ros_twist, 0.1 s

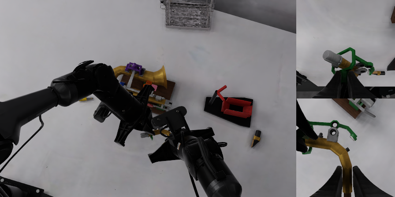R 279 -49 106, 27 26 -93, 69 -72 0, 11. L 284 19 123, -9 -60 -80, 99 -12 -2, 8. Camera 91 -45 899, 32 12 -94, 34 -94 0

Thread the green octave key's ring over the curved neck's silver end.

right_twist: {linear: {x: 0.000, y: 0.000, z: 0.000}, angular: {x: 0.00, y: 0.00, z: 0.00}}
right_gripper: {position: 0.000}
left_twist: {linear: {x: -0.011, y: -0.003, z: -0.001}, angular: {x: -0.01, y: 0.03, z: -0.27}}
left_gripper: {position: 0.000}
